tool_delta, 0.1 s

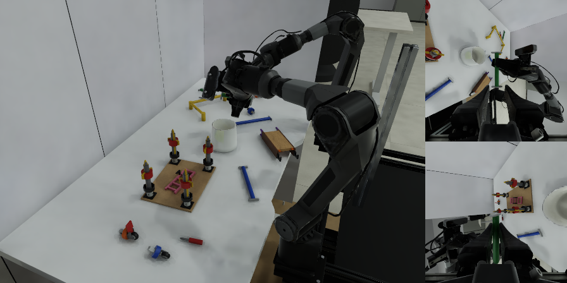R 56 421 904, -63 37 -68, 19 93 32, 12. L 85 384 830, 14 58 81, 25 -81 53, 31. Camera 643, 0 55 84, 100 0 0

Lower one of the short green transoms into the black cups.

R500500500500500500489 L500497500500500500505
